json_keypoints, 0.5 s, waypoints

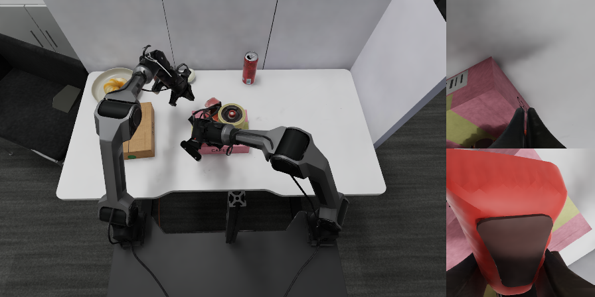R 300 64 102, 48 -1 -88, 61 73 32, 32. L 450 130 115, 4 -44 -90, 90 -37 22, 0. Camera -187 14 934, 46 -1 -89, 0 -100 1
{"right": {"points": [243.2, 65.1, 207.1, 284.5, 45.3, 93.1, 316.2, 83.3, 110.0]}, "left": {"points": [444.4, 182.4, 223.0, 458.7, 126.5, 117.3, 440.7, 133.8, 112.9]}}

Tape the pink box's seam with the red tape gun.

{"right": {"points": [239.3, 63.0, 181.8, 292.3, 54.5, 74.0, 304.4, 69.0, 80.6]}, "left": {"points": [444.3, 182.3, 223.0, 458.7, 126.5, 117.3, 440.7, 133.9, 112.8]}}
